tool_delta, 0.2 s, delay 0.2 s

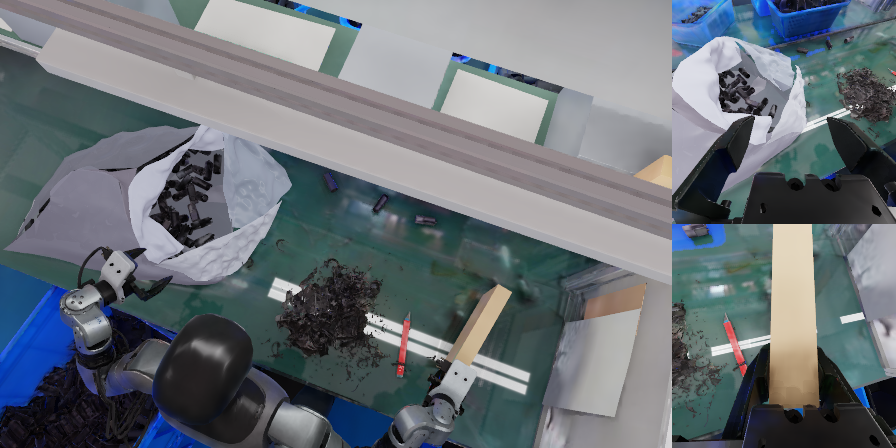R 238 1048 -9, 39 78 50, 83 -5 -56, 32. L -395 960 215, 56 57 60, 72 1 -69, 82. Camera 1181, -1 95 30, 100 1 0

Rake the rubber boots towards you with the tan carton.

R570471545503511466468
